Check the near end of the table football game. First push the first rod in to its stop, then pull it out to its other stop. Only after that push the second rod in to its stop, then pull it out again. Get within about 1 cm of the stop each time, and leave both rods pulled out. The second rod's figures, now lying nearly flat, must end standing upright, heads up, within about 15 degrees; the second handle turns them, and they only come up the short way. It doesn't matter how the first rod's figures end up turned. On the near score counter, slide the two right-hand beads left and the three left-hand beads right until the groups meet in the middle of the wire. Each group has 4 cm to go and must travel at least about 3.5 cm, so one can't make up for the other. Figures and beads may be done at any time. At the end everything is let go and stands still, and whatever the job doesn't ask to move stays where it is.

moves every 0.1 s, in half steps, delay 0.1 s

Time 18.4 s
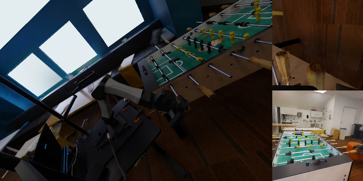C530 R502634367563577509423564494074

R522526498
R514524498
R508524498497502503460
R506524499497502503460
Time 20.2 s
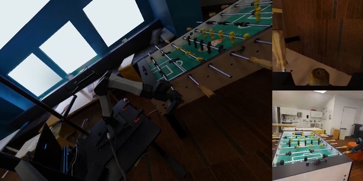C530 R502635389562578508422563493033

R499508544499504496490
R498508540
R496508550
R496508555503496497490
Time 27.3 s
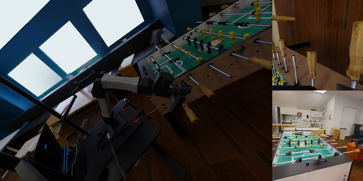C530 R515615372571571503430571494074

R576526569498508490500
R564534558498504492500
R545532532499502496500
R532526512
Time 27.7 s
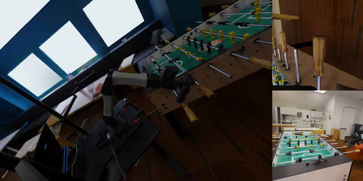C530 R525622387573568501432573493074

R519510495
R513496493
R511488495
R510488498
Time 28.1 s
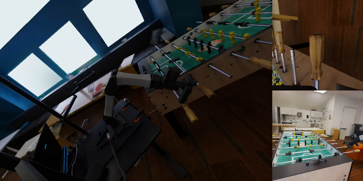C530 R527625388573568500432573494074

R508488498
R508490498
R505492497
hold
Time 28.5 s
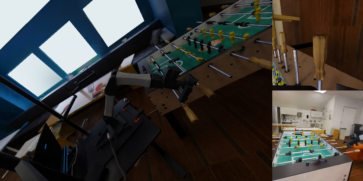C530 R528624388575566499434575494074

R496508499
R495510497
R495508497
R495506497
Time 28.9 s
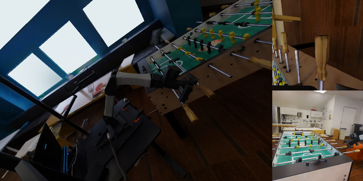C530 R529623388575566499434575494074

R496504499
R497502503
R497502503
hold
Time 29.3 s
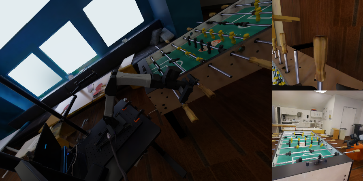C530 R529624387574567499433574494074

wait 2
R504506501
R510514499
R522534496
R531548494
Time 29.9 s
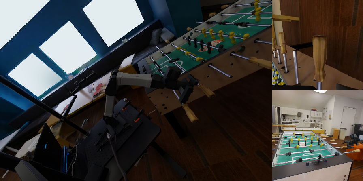C530 R529625387574567500433574494074

R542556493
R549556491500500498500
R549532491
R544512493500500492500
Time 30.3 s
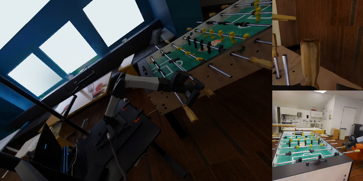C530 R535636387572569500431572494074

R532488496501500487500
R526476497501500481500
R528468497503500472500
R531462498503500464500
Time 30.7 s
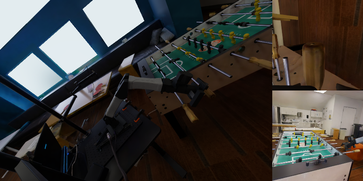C530 R539637387575566500434575493074

R522466496504500460500
R518462497505500455500
R515458496505502453500
R517446496506502451500
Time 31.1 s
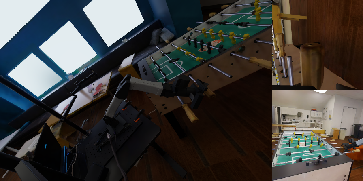C530 R539639387583556502444583494074

R518444497505502455500
R515448496507502461500
R509462496505502472500
R503478497505502480500
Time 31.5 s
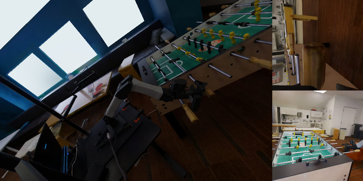C530 R540637387590543503457590495074

R499490496503502489500
R499494496504502493500
R500496498505502495460
R499496496503502495460
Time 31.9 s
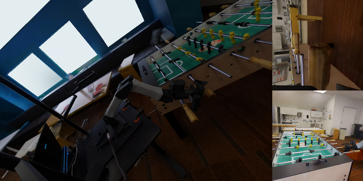C530 R541636387592538503462592495067

R497498497503502497460
R497500497503502497461
R499498496503502497470
R497498497503502497471
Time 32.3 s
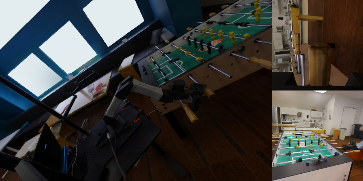C530 R541636387593537503463593495030

R497500497502502500471
hold
R492512502503504512490
R487522507501504520490
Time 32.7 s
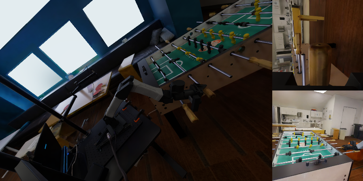C530 R541636387593536503464593495030

R481528521500504533490
R473534538500504548490
R469536547498506556490
R463538563497504561490
R459536574497502561490
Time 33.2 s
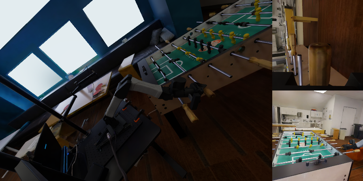C530 R541636388589546500454588495029

R456534579499500560490
R455532575498500558490
R456530571498500556490
R456528561497502552490
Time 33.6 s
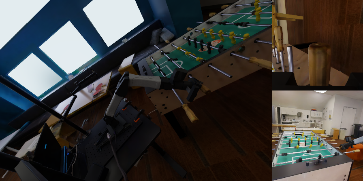C530 R539636398577564499436577493029

R456526555496502550490
R463520551496502542490
R472512551497502536490
R480506551500502523490
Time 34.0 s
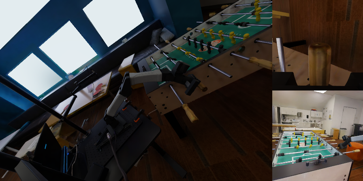C530 R538636405565576498424564492029

R489500552501502510490
R490500548
R491498546503500503490
R492498541505498503490
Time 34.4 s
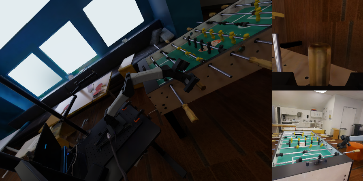C530 R537636408561579496421561492029

R493496537505496503490
R492498527505496503490
R494498516505496503490
R494498518505496503490
R494498518505496503490
R494498518505496503490
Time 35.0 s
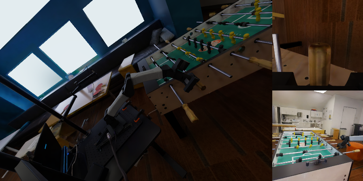C530 R537636408561579495421561492029

R494498518505496503490
R494498518505496503490
R494498518505496503490
R494498518
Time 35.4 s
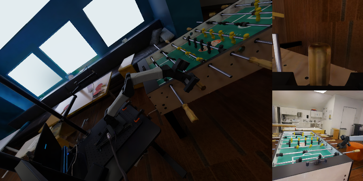C530 R537636408561579496421560492029

R494498516
R494498516
R494498516
R496498516
R496498516
R495498514
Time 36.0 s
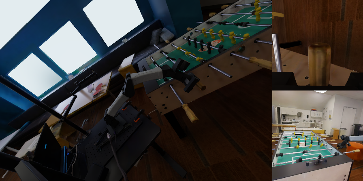C530 R537636408561580496420560492029

R495498514
R495498514
R495498514
R495498514
R495498512
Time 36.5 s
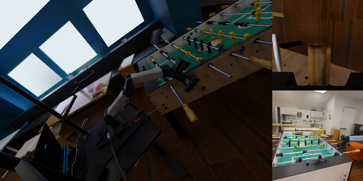C530 R537636408560580496420560493029

R495498512
R495498512
R495500512
R495500512
R495498512
R495500512
R495500512
R495500512
R495500512500498502540
R495500512500498502540
R497498511500498500540
R510496475490504494522
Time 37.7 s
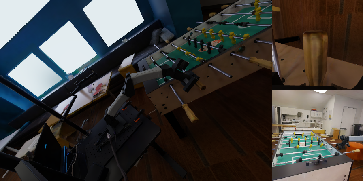C530 R534637416558582505419558492062

R526496431485514491500
R530494410483518492500
R531488420483518490500
R531484451484514486500
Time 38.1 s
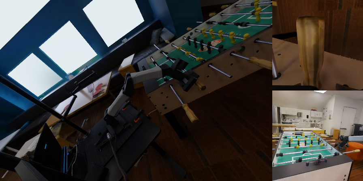C530 R534638415557582505418557493073

R528478489487508481500
R523476511490504476500
R518472514491504473500
R520460507490506468500
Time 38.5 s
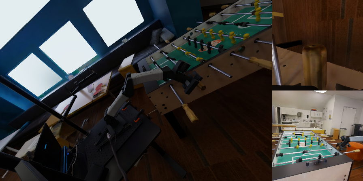C530 R537639408561579497421561494073

R527444501490510461500
R531438498489512455500
R529436499488514454500
R526442504490516453500
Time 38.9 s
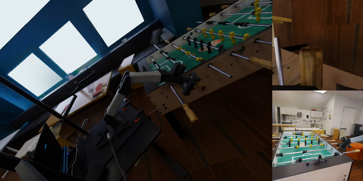C530 R537639406570571491428570494073

R522446507490518453500
R519448510490518453500
R517448510492520453500
R515446509494520452500
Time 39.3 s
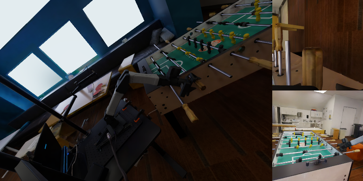C530 R537639406580558482440580494073

R515446509494522454500
R511450510498520459500
R509456510499518463500
R503474512499512473500
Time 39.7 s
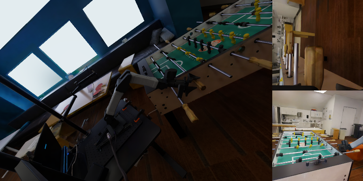C530 R538637406586543474454589494073

R497492511498508484500
R497500511500506492500
R496508509
R495512512500502500460
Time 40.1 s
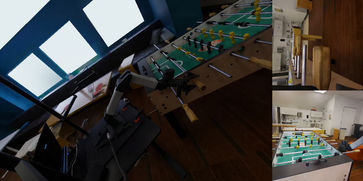C530 R539634406589535471462592496073

R493514512500502500460
R493516512500502502460
R495510514500502500462
R499502513501502498472
